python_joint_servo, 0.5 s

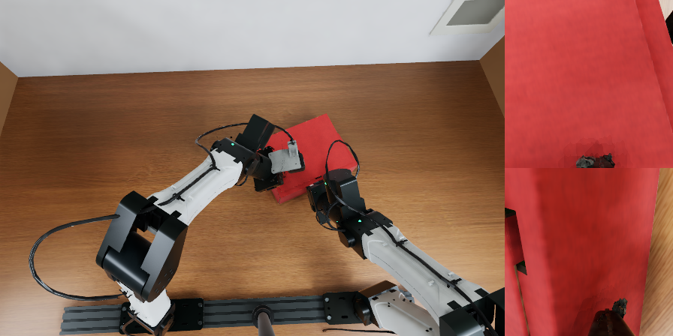R joints 18 74 26 -3 -2 88, 289 -145 55, 58 22 -79, -73 -28 -62, 0. L joints -34 111 77 -32 26 43, 327 -62 80, 5 -57 -82, -99 -12 2, 0. Camera 68 20 797, 37 -1 -93, -4 -100 -1
right.servo_j([0.320, 1.299, 0.452, -0.057, -0.028, 1.536])
right.gripper.move(0.000)
left.servo_j([-0.601, 1.944, 1.341, -0.551, 0.457, 0.755])
left.gripper.move(0.000)

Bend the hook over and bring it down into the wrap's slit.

right.servo_j([0.316, 1.196, 0.418, -0.133, -0.029, 1.537])
left.servo_j([-0.594, 1.899, 1.422, -0.681, 0.460, 0.762])
